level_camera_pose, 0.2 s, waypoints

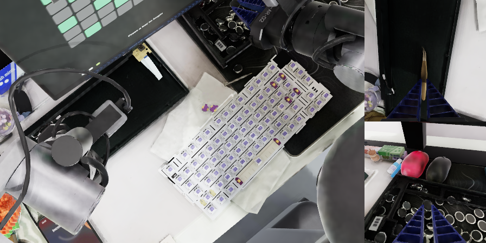R 106 837 402, -69 51 52, 61 0 80, 15. L -177 832 127, -3 95 32, 70 24 -67, 11. Camera 861, 0 98 21, 100 0 0
R526709351431551552561500580015 L456708282497595532570524433011

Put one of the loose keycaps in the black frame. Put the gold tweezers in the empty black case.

R526711351431551552561500580000 L456710281497595532571524433000
